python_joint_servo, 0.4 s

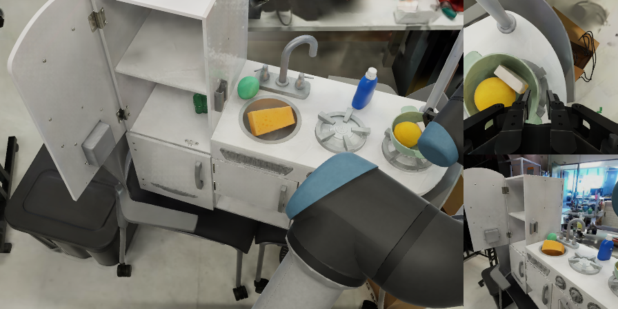R joints -219 -47 74 -131 -84 0, 720 -378 185, 27 -7 -96, -61 -79 -11, 21. Camera -8 61 1138, 57 3 -82, 6 -100 0
arm.servo_j([-3.825, -0.824, 1.290, -2.292, -1.458, 0.001])
arm.gripper.move(0.021)

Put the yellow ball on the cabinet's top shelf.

arm.servo_j([-3.773, -0.811, 1.167, -2.114, -1.535, 0.379])
arm.gripper.move(0.025)
